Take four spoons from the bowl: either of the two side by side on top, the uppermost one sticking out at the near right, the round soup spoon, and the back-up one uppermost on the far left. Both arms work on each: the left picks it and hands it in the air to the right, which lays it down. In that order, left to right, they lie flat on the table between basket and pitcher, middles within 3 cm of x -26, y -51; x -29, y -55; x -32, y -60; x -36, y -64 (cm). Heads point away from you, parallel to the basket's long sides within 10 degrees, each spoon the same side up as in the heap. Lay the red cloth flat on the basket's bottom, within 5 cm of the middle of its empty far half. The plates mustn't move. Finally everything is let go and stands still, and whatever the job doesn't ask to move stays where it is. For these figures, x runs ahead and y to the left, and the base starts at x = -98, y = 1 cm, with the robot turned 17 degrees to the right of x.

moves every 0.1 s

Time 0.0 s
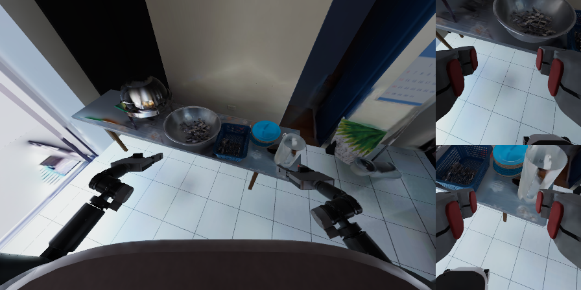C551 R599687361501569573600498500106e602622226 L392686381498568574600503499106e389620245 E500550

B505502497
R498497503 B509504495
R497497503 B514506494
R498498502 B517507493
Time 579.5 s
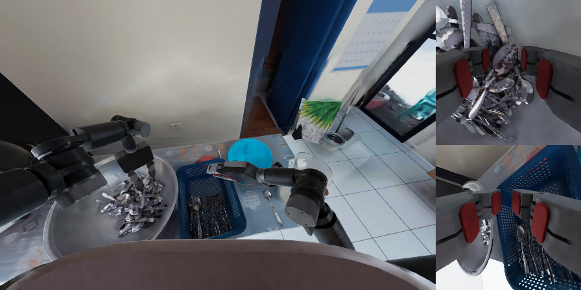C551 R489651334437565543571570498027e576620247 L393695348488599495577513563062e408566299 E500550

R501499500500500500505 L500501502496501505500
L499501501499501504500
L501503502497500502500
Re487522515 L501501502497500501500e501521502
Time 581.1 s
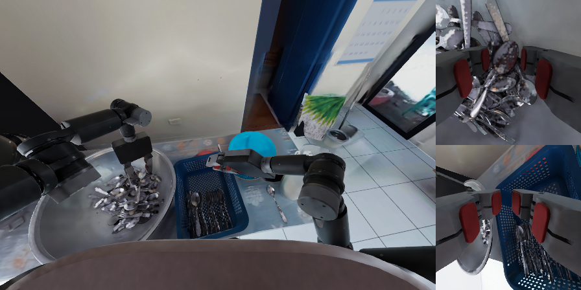C551 R496637334437566542571570497024e576616256 L399682348483598491577519561063e409565299 E500550

Re511485485 Le498492498
Re511485486 L501498500e498491498
Re510486487 Le498492498
Re511486485 Le498493497
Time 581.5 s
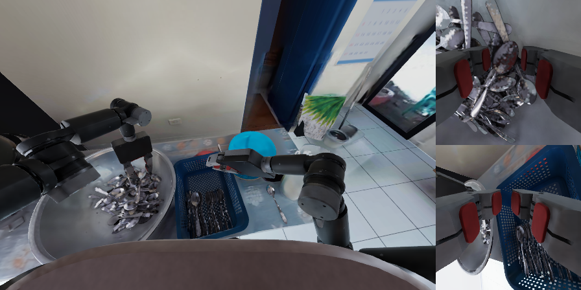C551 R496636334437565542571570498027e576616256 L399682349483598492577519561063e409565299 E500550

R501501500500501500505e512485485 Le498492497
Re512485485 Le498492497
Re511485485 Le498492497
Re511484485 Le498492497
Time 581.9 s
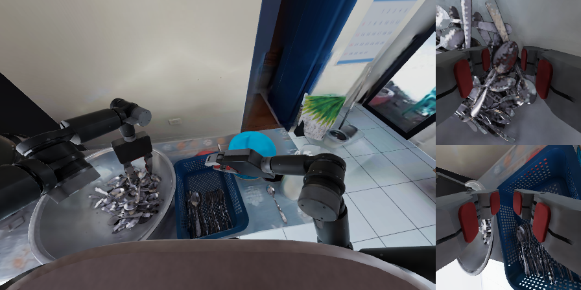C551 R496636334437565543571570497029e576616256 L399681349483598492577519561063e409565299 E500550

Re511485486 Le499492497
Re511485485 Le498492497
Re511485485 Le498492497
R500500500500500500505e511485486 Le498492497
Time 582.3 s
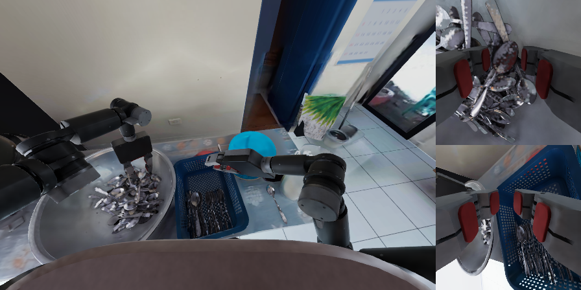C551 R496636334437565543571570497030e576616256 L399681349483598492577519561063e409565299 E500550

Re511485486 Le499492497
Re512485485 Le498492497
Re512485485 Le498492497
Re511485485 Le498492497
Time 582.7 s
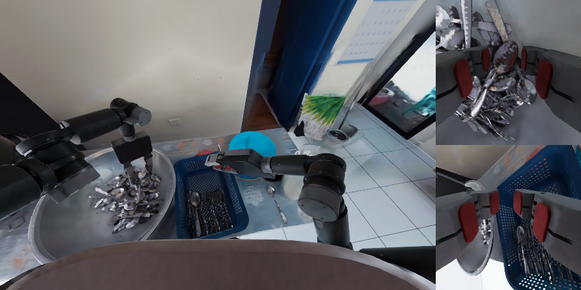C551 R496636334437565543571570497028e576616256 L399681349483598492577519561063e409565299 E500550

Re511485485 Le499492497
Re512485485 Le498492497
Re512485485 Le499492497
Re511485485 Le497493497
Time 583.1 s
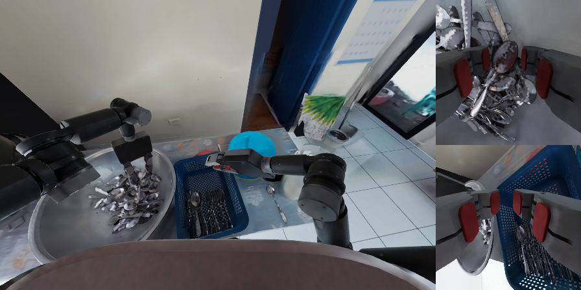C551 R496636334437565543571570497029e576616256 L399681349483598492577519561063e409565299 E500550

Re511485485 Le499492497
R500501500500500500505e512485485 Le498492497
Re512485485 Le498492497
Re512485485 Le498492497
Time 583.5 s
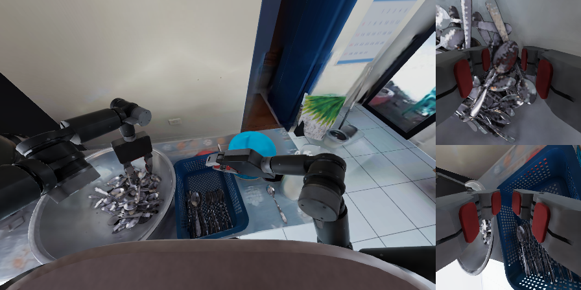C551 R496636334437565543571570497025e576616256 L399681349483598492577519561063e409565299 E500550

Re511485485 Le498492497
R501501500500500500505e511485485 Le498492497
Re512485485 Le499492497
Re512485485 Le498492497
